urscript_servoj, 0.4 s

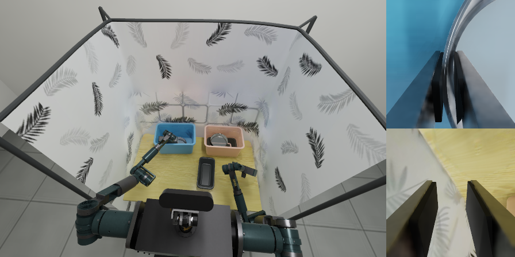R joints -81 91 69 -112 146 -109 30, 452 -386 149, 32 -47 -82, 44 84 -31, 22. L joints -135 -106 116 -37 0 70 -33, 694 223 31, 27 1 -96, 7 -100 1, 7. Camera -96 -26 1281, 62 4 -78, 8 -100 1
servoj([-1.4095, 1.5930, 1.1958, -1.9619, 2.5479, -1.9080, 0.5159]) # right
rq_move(186) # right
servoj([-2.3589, -1.8414, 2.0230, -0.6532, 0.0010, 1.2295, -0.5843]) # left
rq_move(234) # left

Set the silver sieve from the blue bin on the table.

rq_move(184) # right
servoj([-2.3582, -1.8380, 2.0212, -0.6995, 0.0030, 1.2765, -0.5813]) # left
rq_move(255) # left
